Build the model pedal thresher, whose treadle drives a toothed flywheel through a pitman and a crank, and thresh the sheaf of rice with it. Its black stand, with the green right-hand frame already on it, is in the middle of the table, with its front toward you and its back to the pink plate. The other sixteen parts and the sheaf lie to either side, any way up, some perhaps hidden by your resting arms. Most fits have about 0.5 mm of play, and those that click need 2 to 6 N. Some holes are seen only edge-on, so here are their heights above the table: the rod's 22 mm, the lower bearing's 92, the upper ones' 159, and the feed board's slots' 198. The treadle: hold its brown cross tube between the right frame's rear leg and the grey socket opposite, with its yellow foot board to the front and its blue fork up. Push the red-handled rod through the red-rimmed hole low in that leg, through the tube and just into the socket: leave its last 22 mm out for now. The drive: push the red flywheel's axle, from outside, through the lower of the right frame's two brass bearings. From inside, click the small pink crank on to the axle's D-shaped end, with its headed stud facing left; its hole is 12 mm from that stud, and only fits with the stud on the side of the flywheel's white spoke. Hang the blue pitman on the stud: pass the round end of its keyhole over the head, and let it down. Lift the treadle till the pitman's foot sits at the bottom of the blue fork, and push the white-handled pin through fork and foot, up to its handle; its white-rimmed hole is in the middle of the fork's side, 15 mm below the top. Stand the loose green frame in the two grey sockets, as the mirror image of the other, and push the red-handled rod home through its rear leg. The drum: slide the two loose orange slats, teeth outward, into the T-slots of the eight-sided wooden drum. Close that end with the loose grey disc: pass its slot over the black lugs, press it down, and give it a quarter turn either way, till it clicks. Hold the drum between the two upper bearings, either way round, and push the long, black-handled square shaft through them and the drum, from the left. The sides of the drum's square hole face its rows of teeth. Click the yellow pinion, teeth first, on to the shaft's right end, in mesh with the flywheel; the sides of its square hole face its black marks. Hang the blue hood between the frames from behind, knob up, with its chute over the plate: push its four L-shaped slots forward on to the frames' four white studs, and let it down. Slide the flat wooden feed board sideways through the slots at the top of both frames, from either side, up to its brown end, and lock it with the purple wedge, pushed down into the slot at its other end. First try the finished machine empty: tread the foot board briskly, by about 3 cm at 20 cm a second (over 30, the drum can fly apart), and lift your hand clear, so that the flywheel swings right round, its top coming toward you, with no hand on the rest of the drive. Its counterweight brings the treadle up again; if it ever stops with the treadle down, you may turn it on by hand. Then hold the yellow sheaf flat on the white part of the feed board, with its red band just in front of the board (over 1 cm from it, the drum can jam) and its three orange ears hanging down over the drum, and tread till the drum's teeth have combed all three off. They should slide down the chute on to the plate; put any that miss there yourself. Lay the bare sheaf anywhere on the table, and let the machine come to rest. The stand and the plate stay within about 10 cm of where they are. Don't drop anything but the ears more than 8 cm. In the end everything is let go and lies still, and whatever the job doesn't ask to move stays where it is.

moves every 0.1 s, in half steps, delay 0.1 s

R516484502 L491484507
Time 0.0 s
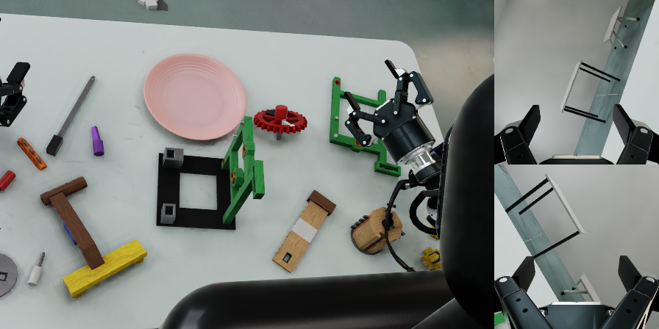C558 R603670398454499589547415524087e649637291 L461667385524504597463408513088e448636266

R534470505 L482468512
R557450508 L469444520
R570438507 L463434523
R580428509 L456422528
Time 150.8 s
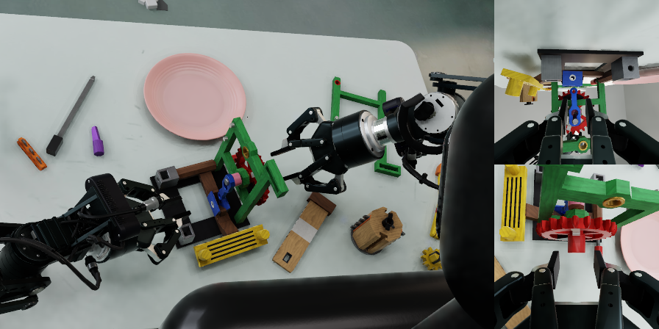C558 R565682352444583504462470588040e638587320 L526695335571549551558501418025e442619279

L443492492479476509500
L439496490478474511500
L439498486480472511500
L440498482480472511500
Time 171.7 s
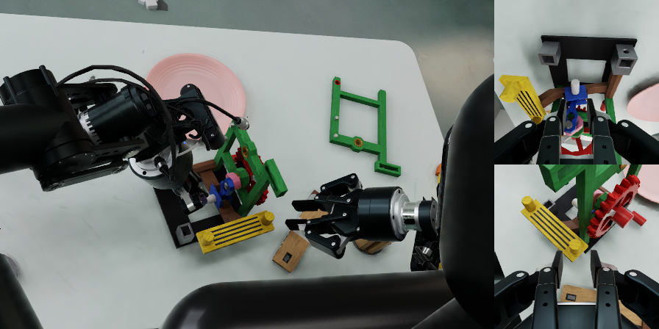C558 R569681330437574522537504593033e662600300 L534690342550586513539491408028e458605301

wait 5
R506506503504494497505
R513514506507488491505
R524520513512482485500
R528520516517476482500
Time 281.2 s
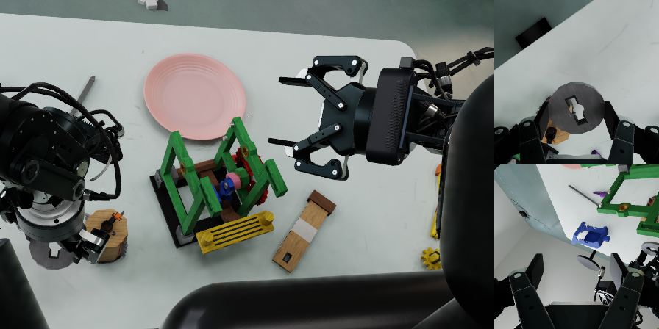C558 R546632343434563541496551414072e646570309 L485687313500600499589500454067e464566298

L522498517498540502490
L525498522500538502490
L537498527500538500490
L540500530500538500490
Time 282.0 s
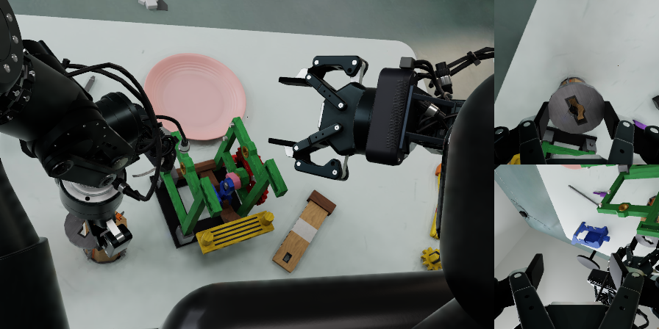C558 R546632343434563541496551414072e646570309 L497687321500600500561500420067e472568303

L519500511500512500490
L511508506500506500490
L506514503
L504516501500504500490
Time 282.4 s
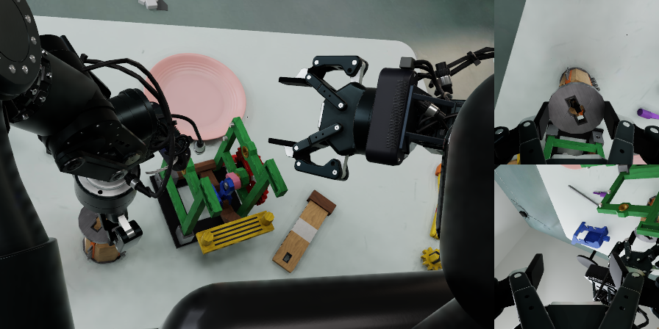C558 R546632343434563541496551414072e646570309 L499688323500600500557500418067e474570304

L506514503
L506514503
L506514501500502498490
L502508500
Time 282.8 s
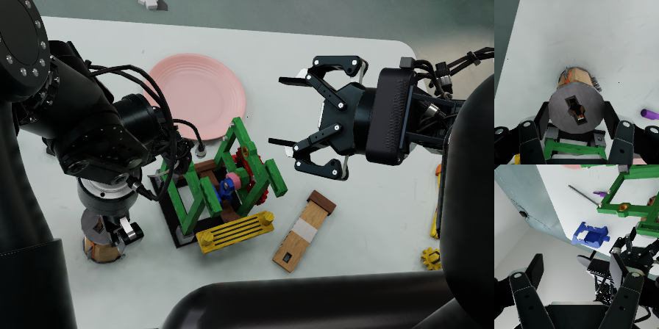C558 R546632343434563541496551414072e646570309 L500691324501600500555500417067e474572305

hold
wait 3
L500504498
L502510498
L502512500
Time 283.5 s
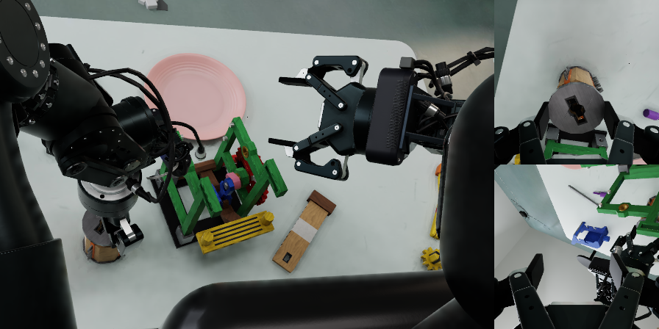C558 R546632343434563541496551414072e646570309 L500692324501600500555499416067e474573306

L502512500
L500512500
L500512500
L500510500
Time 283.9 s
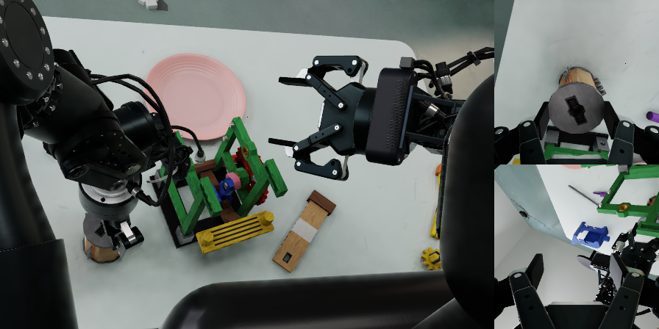C558 R546632343434563541496551414072e646570309 L501694323501600500555499416067e475575306

L500510500
L500508500
L500504500
hold
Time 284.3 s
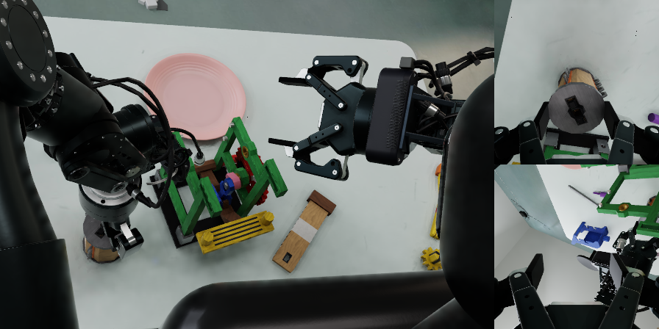C558 R546632343434563541496551414072e646570309 L501695324501600500555499416067e475576307

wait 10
L500504500500492502490
L500504500500484502490
L498504498500482502490
L496504497500480502490
L497502496500478500490
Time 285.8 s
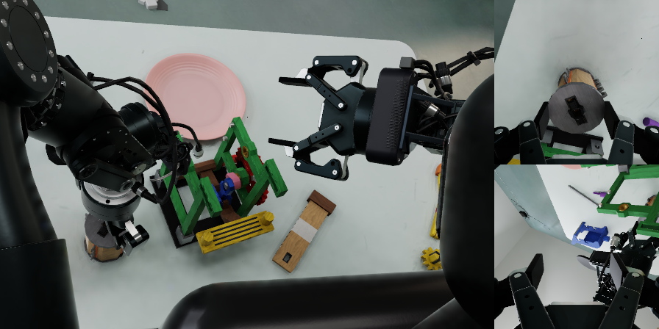C558 R546632343434563541496551414072e646570309 L501695324500600501566500424067e475576307

L497502496500478500490
L497504494498480500490
L499504494498480500490
L501502494498478500490
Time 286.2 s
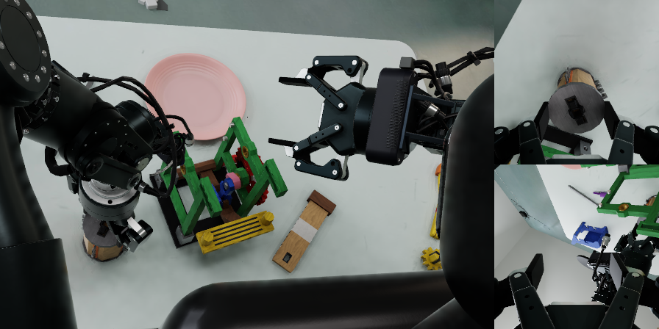C558 R546632343434563541496551414072e646570309 L501695324501600501577500436067e474576307

L501502494498478500490
L501502494498480500490
L501504496500480502490
L501504496500478502490
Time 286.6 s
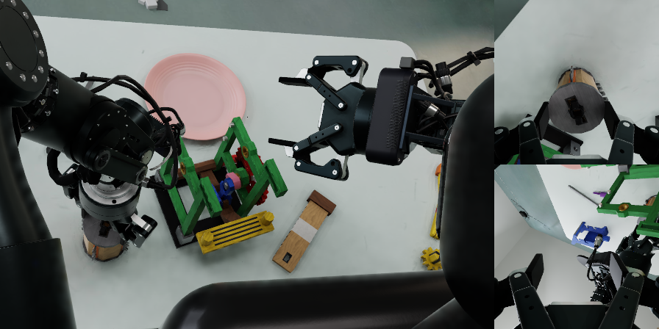C558 R546632343434563541496551414072e646570309 L501695324500600501586500449067e474577307

L501502494498480500490
L501502494498480500490
L499502494498478500490
L499504496500480500490
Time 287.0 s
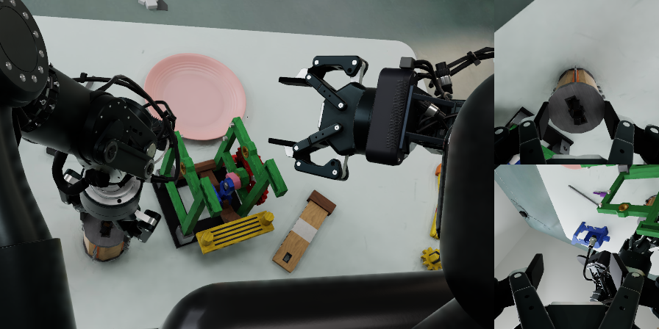C558 R546632343434563541496551414072e646570309 L501695324500600501593500463067e474577307

L499504496500480500490
L499502494498478500490
L499502492498478500490
L501504492498480500490
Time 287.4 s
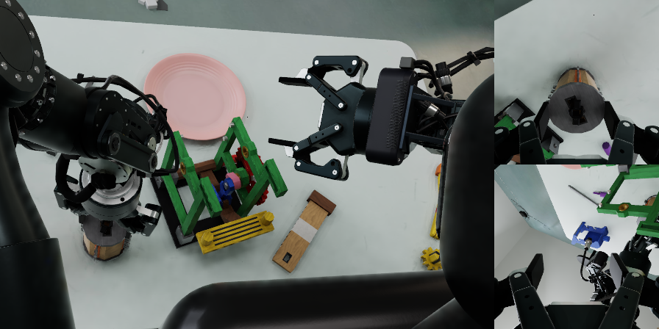C558 R546632343434563541496551414072e646570309 L501695324501600501598500479067e473577307

L501504492498480500490
L501504492498480500490e516494502
L501502492498478500490e520492503
L499502492498480502490
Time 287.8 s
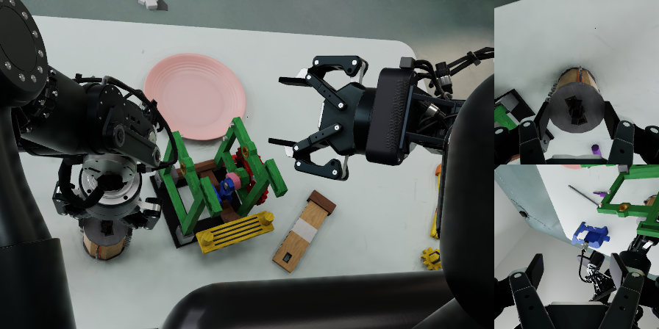C558 R546632343434563541496551414072e646570309 L501695324501600502600499494067e474576307

L499504492498480502490
L501504492498482500490
L501502492498484500490
L501502490496490499490e518494502
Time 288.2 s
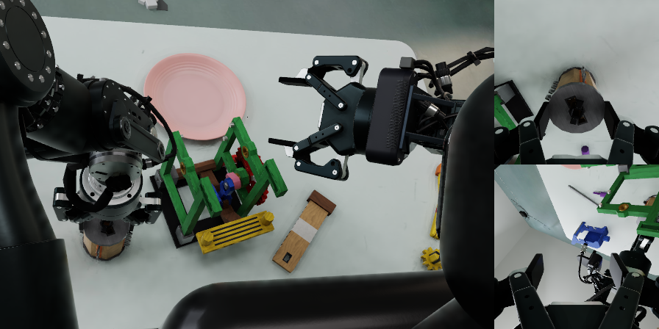C558 R546632343434563541496551414072e646570309 L501695324500600502600500508067e475576307

L501502490e518492502
L499504492
L501504492
L501502492
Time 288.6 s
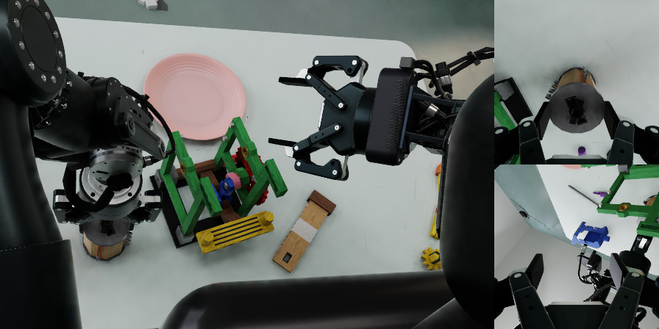C558 R546632343434563541496551414072e646570309 L501695324500600501600499510067e477575307

L501502492
L501502492
L501502492
L501502492
L501502492
L501502492
L501502492
L501502492
R503496506498492500512 L501480492
R508490515498484498512 L501456492
R512502528501482496508 L507436511507504495490
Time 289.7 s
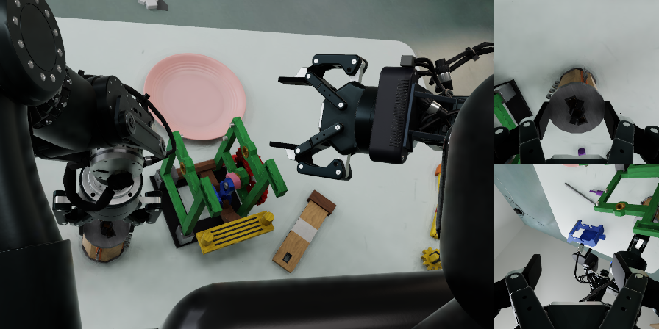C558 R546631344432564536502550414083e646570309 L501692323500600499600500510067e476572305

R510518528501480492500 L515428524514508488490
R509520519499486492500 L512448518510506489490e494454473
R494518511501492496500 L510448513512508489490e490456470
R483520506503492496500 L508436515515514490490
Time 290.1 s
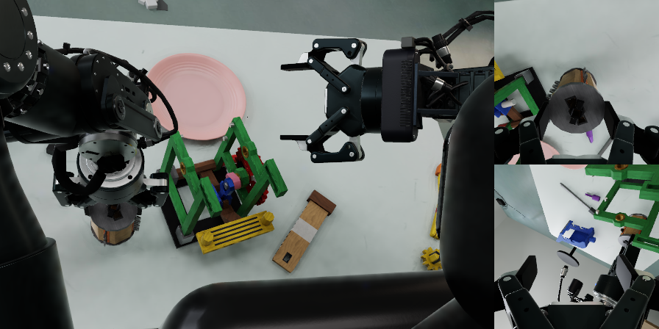C558 R547634348432567529513551415084e646570309 L503680326508599507600492504067e472563299

R481526506503490496500 L512426518516514486490
R490516503500494498500 L512424518518514486490
R498508500 L512424518522516487490
L510436513519514491490
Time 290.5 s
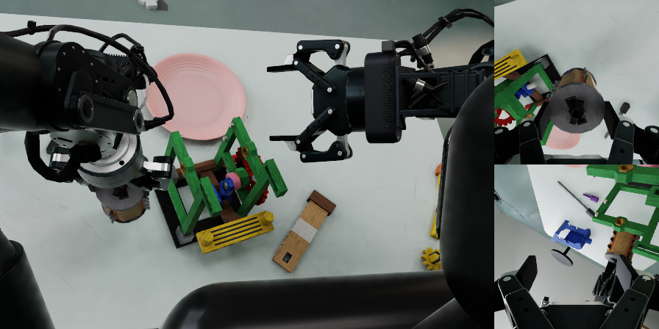C558 R545637349431568527518552416084e643571312 L505666330518597518598483491067e466555290

L514438516521514491490
L518432519527516492490
L514446516521510493490
L524450519521510491490e472500470
